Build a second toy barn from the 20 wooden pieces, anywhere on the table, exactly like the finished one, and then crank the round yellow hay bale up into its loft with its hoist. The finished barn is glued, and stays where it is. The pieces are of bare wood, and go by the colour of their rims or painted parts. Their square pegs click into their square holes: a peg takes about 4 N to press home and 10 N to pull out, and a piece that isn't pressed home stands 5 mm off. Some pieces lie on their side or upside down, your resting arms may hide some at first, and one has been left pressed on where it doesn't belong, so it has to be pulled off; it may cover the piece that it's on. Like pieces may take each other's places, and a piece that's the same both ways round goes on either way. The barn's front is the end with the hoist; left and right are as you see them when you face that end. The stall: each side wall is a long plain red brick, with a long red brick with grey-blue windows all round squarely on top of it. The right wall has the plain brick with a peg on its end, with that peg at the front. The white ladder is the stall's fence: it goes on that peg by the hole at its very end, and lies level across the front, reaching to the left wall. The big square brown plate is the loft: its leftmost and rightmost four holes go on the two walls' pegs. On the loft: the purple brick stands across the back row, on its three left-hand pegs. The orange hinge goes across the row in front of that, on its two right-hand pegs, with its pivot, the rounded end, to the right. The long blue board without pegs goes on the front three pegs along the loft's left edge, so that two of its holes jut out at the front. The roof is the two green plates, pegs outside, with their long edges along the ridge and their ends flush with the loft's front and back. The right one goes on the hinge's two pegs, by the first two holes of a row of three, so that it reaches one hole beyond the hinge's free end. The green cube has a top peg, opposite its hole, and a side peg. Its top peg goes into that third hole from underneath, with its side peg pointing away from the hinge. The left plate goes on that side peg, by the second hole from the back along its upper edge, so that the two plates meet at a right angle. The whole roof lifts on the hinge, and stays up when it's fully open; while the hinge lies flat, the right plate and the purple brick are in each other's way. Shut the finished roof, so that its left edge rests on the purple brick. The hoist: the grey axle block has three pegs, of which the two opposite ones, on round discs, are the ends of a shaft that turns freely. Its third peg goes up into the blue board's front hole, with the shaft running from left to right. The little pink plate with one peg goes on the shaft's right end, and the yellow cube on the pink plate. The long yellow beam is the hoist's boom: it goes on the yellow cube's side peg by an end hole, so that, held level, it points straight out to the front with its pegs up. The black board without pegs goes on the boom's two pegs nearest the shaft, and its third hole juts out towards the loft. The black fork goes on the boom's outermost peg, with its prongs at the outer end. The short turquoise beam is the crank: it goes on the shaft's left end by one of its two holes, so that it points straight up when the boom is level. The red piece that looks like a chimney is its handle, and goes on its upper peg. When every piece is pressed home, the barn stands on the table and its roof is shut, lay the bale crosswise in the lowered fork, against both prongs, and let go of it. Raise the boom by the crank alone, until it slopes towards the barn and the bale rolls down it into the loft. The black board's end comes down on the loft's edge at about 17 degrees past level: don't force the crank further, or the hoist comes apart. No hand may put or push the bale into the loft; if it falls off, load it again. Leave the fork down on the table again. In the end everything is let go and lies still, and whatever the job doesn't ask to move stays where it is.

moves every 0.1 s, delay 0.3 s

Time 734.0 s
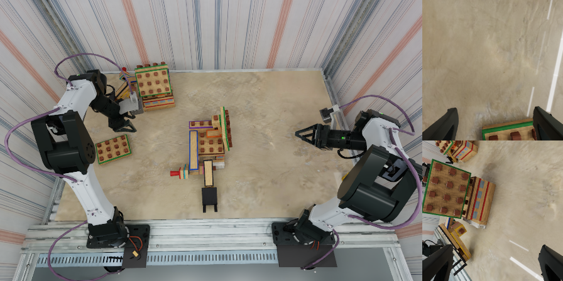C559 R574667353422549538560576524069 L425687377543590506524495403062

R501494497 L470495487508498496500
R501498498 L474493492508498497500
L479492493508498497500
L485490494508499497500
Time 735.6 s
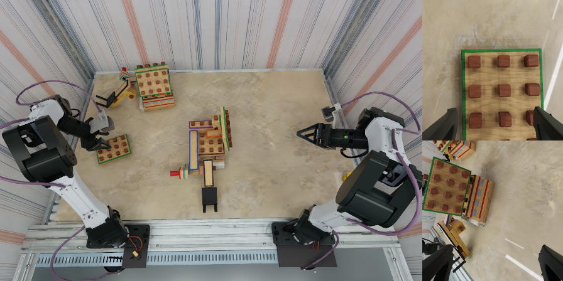C559 R575664352424553538563573525069 L403695364545588512535494407062

L501485503506500498500
L501485503506500498500
L501485503506500498500
L501486502505500499500
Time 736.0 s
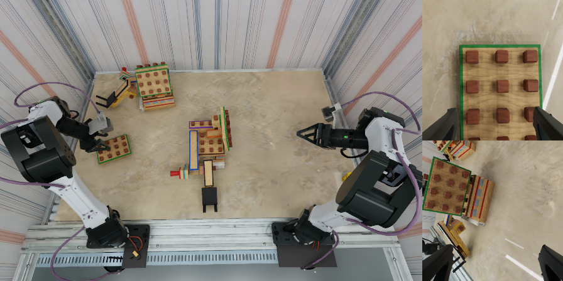C559 R575664352424553538563573525069 L402695364546588512535494407062

L501490501504500499500
L501496500
hold
L501502499
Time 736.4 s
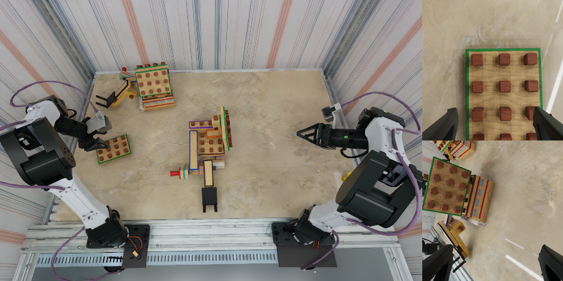C559 R575664352424553538563573525069 L402692365546587516535499406062

L501502499
L501502499
L500502499
L500502499
